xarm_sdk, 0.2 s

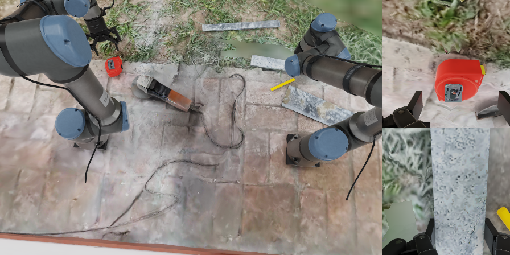R 393 -427 23, -9 -3 -100, -99 13 8, 57. L 365 434 80, -47 -17 -87, 35 -94 0, 87. Camera -171 22 1122, 21 1 -98, 8 -100 1
right.set_servo_cartesian([392.7, -426.5, 22.8, 175.2, -2.5, -97.1])
right.set_gripper_position(551)
left.set_servo_cartesian([364.9, 434.3, 80.0, -179.8, 30.0, 20.4])
left.set_gripper_position(845)

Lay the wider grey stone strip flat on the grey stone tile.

right.set_servo_cartesian([393.6, -426.6, 38.7, 175.4, -2.3, -97.1])
right.set_gripper_position(415)
left.set_servo_cartesian([364.8, 434.4, 79.8, -179.9, 30.0, 20.4])
left.set_gripper_position(846)
